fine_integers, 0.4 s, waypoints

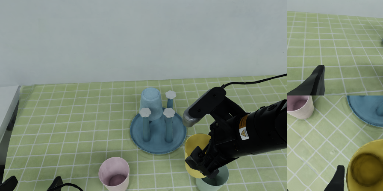R 220 -82 192, 32 31 -90, 69 -73 -1, 75. L 176 266 156, 94 -16 -31, -12 -98 14, 100. Camera 10 31 573, 69 1 -72, -2 -100 -4
22025,-8167,19230,-26936,-10696,-6296,7498,17590,26638,15588,24078,-199,17166,10040

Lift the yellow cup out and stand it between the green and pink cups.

22734,-1298,17456,-26010,-12328,-6217,7010,17592,26636,15595,24075,-197,17166,10040
